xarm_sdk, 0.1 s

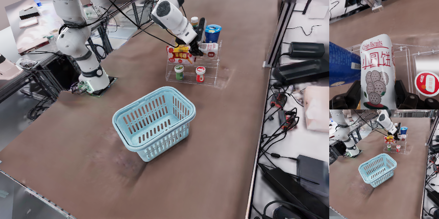R 607 307 183, 32 53 -78, 11 -84 -53, 49. Camera 878 -606 743, -37 56 -74, 90 42 -13
arm.set_servo_cartesian([606.9, 307.5, 183.3, -145.9, -19.3, -5.1])
arm.set_gripper_position(652)

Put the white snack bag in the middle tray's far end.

arm.set_servo_cartesian([608.7, 307.8, 169.4, -145.8, -19.7, -5.2])
arm.set_gripper_position(118)
